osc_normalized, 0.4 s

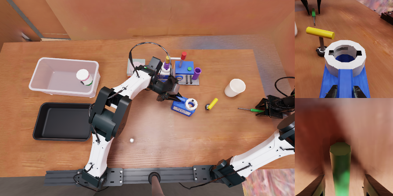R 276 -516 16, 5 27 -96, -98 19 1, 38. L 324 -108 105, -40 -85 -35, -90 43 0, 14. Camera 68 36 801, 35 0 -94, -3 -100 -1

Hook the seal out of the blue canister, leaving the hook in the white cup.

[0.003, -0.004, -0.003, 0.000, 0.000, 0.000, 0.19, 0.000, 0.000, 0.000, 0.000, 0.000, 0.000, 1.00]
